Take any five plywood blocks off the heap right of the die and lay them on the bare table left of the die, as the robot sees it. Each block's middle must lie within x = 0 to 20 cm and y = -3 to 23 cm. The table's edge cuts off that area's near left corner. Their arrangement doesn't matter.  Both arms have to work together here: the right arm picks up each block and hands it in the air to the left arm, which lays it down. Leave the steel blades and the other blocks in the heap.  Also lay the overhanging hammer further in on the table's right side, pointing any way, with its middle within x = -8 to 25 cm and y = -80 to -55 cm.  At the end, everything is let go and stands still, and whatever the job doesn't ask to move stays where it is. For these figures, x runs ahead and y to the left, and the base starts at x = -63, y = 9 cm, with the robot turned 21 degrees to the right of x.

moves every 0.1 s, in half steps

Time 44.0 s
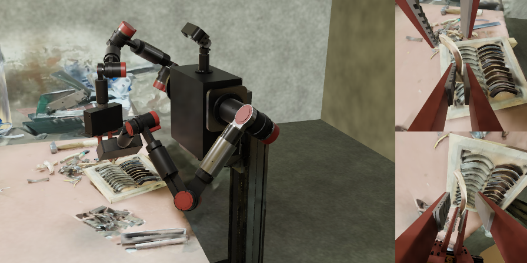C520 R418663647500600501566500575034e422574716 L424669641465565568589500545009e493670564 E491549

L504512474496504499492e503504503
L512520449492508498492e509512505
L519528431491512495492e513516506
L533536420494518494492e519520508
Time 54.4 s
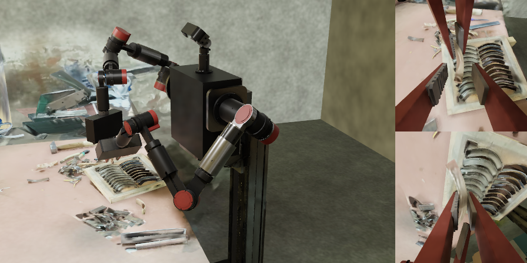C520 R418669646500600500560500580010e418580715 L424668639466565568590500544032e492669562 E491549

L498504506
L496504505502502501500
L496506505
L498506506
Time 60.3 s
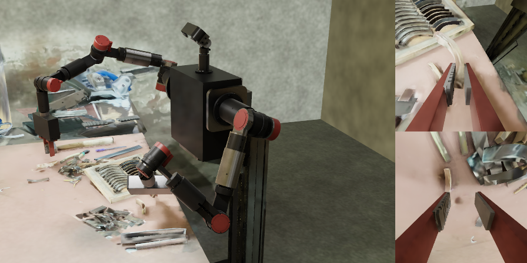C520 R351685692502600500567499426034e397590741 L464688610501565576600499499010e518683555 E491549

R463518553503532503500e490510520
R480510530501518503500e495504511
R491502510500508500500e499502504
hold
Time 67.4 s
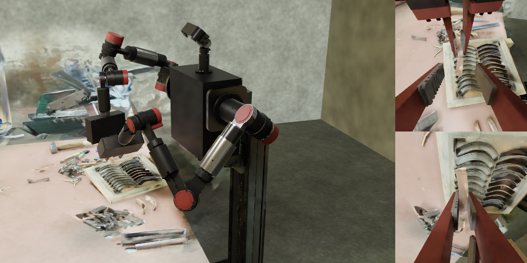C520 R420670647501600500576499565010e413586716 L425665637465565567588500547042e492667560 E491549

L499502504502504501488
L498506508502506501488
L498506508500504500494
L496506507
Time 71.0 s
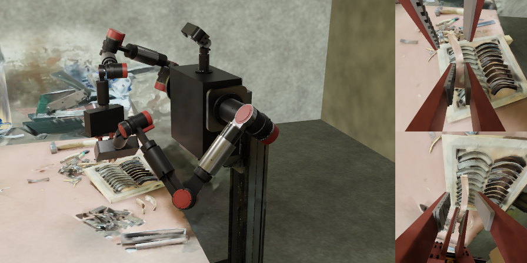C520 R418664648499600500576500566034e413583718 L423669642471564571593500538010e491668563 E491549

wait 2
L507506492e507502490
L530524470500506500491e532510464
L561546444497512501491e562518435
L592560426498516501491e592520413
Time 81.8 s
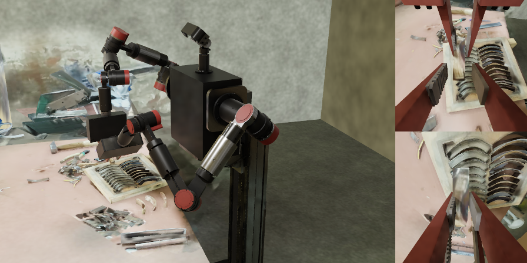C520 R420670648500600500589500546017e416581716 L424667638464565567588500547032e493666557 E491549

L496504505
L496504505
L496504505
L496506505
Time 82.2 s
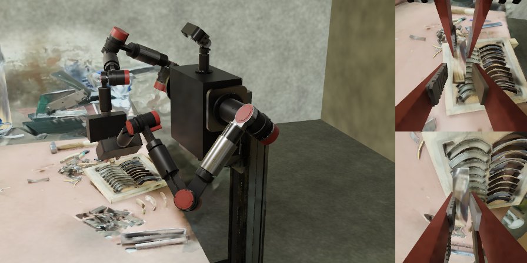C520 R420670648500600500589500546017e416581716 L423668640464565567588500548032e493666558 E491549

L494506505
L496504505
L496504505
L497502503
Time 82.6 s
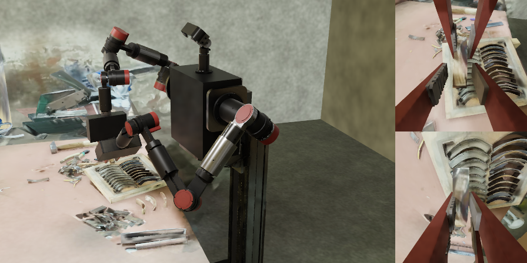C520 R420670648500600500589500546017e416580716 L422669641464565567588500548032e493667559 E491549

L499500502500500500468
L499498502500500500468
L500500500500500500479
L500500500500500500485
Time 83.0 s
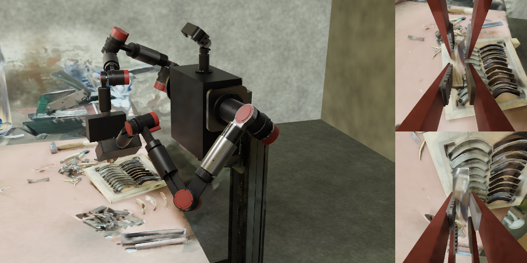C520 R419670648499600500589500546016e416580716 L423669641464565567588500547016e493667559 E491549

L500500500500500500485
L500498500500500500485
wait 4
R500498500500500500518
R500498500500500500519
R500500500500500500513
hold
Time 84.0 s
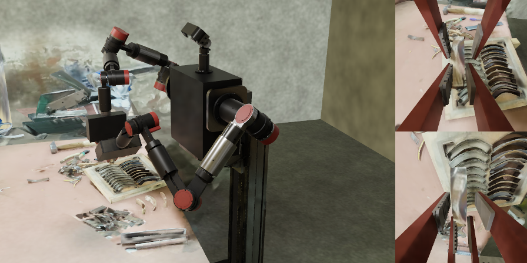C520 R420670648500600500589500545034e416580716 L422669641464565567588500547016e493667559 E491549

hold
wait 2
R496476505
R493450508
R496468505
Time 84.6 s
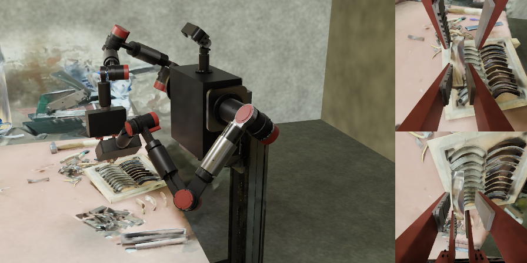C520 R420666649500600501589500545034e417579717 L422669641464565567588500547016e493667559 E491549

R499492502
hold
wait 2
L504508489501502498490e508504494
L516528455502502494490e530516476
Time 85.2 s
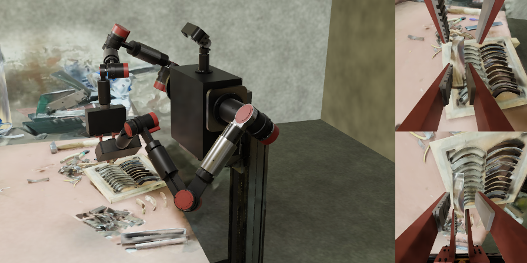C520 R419664648500600500589500545034e417578718 L423670639465565568588499547016e495668557 E491549

L533550414502502492490e560528454
L556564381503506490490e588532439
L578568363503508490490e609530433
L597562356504508493490e626522430
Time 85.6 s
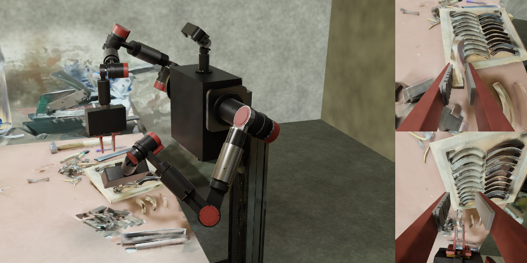C520 R419664649500600500589500545034e417578718 L436684613473565571591493542016e514673545 E491549

L612548361502510499490e634508432
L616530375501512502490e630492439
L611514396498514506490e616478450
L597502417496514507490e596472460
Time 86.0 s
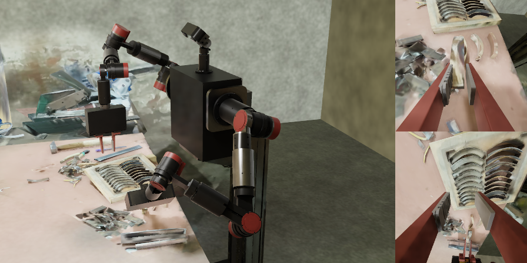C520 R419664649500600500589500545034e417578718 L457689590477564573594496533016e537672533 E491549

L574496443496510505490e571474472
L544496467499506504490e543482484
L516498488e516494495
L503500499
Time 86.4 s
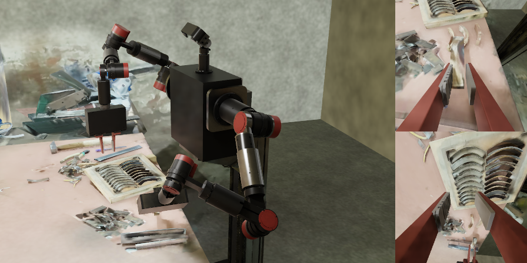C520 R419664648500600500589500545034e417578718 L468688581479564574596500528016e548669530 E491549

hold
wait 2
R494502506500496500500e494502506
R480510523500486500500e479506521
R462520547502474501500e460512540
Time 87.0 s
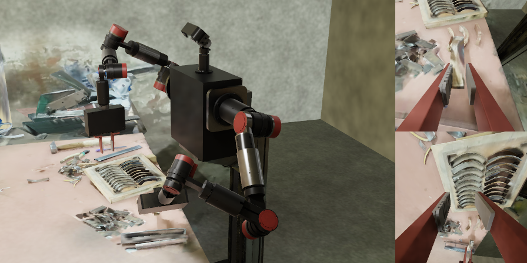C520 R418665651500600501587500550034e415578720 L468688581479564574596500528016e548669530 E491549

R449530568502464501500e446518559
R447540584502458501500e439524575
R447546597503452499500e439532590
R455548605501448498500e442536599
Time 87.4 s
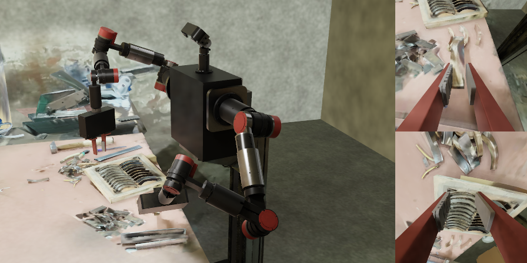C520 R407673668500600502565499576034e402583735 L468688581479564574596500528016e548669530 E491549

R465550606501448498500e451538604
R476548604500448500500e462540603
R489544595498454499500e472538598
R496534579497462497500e482532584
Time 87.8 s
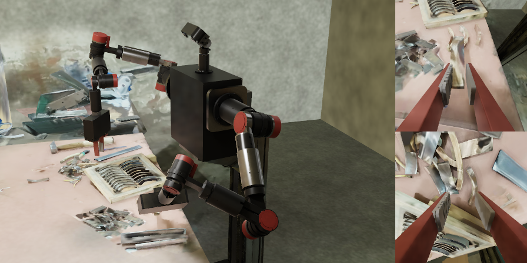C520 R402684692500600501527499596034e393592758 L468688581479564574596500528016e548669530 E491549

R501526557499470497500e491524562
R502516534498484499500e495514536
R500504513e499504516
hold
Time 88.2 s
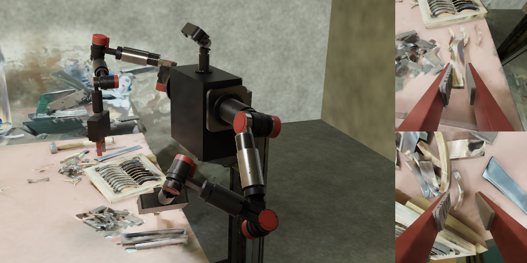C520 R402687699500600500517500599034e392595766 L468688581479564574596500528016e548669530 E491549

hold
hold
hold
R503512499502496501491 L500510500
R503524499502494501491 L503524499
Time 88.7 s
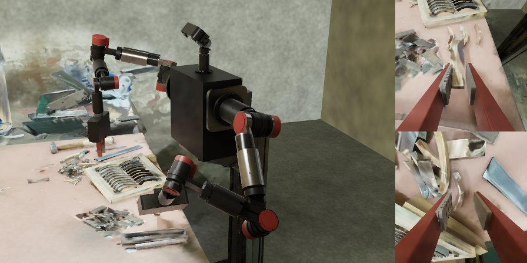C520 R402688699500600501516499599030e392596766 L469689582479564574596500528016e548669530 E491549

R504526499500494500495 L503528499
R505526497500494500500 L500526500
R505518497 L500518500
R502518501 L500512500
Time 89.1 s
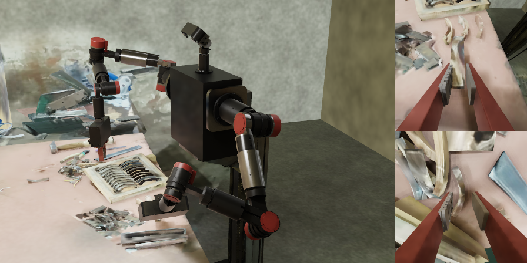C520 R403694698500600501512499599026e391599764 L469694581479564574596500527016e550671532 E491549

R498524499 L500514500
R500528500 L500516500
R500526500 L500516500
R500522500 L500512500
